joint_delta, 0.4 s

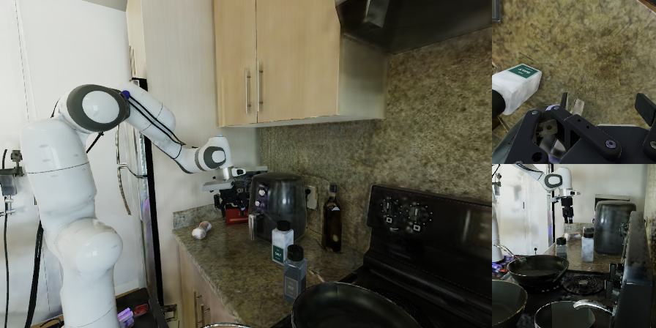R joints 18 -7 -7 -132 -13 128 -10, 507 69 182, 10 -15 -98, -46 87 -18, 88. Camera 27 -648 530, 61 78 -14, 79 -62 -2

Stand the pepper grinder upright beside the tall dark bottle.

R427400387443568520332501
